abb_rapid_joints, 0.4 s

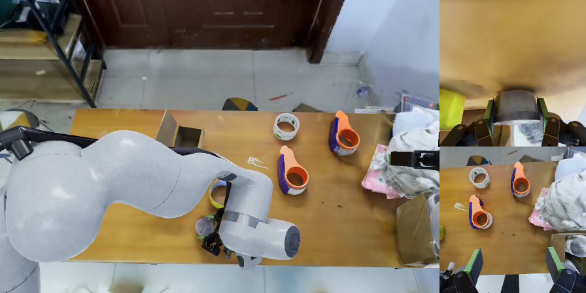R joints -2 -62 -10 -160 -5 125 -4, 349 -410 386, 46 2 -89, -2 -100 -3, 87. L joints -15 38 -49 -126 58 102 9, 282 36 20, 25 59 -77, -92 38 -1, 60. Camera 69 -10 954, 47 1 -88, 2 -100 0
T_ROB_R: MoveAbsJ [-1.5,-62.0,-9.9,-159.6,-5.0,124.7,-4.2], vmax, fine, tool0;
T_ROB_R: g_MoveTo 86.8;
T_ROB_L: MoveAbsJ [-15.2,38.1,-48.7,-125.6,57.8,102.4,8.6], vmax, fine, tool0;
T_ROB_L: g_MoveTo 60.4;

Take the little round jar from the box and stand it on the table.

T_ROB_R: g_MoveTo 87.6;
T_ROB_L: MoveAbsJ [-16.0,39.1,-48.0,-125.0,58.0,102.2,8.9], vmax, fine, tool0;
T_ROB_L: g_MoveTo 20.2;
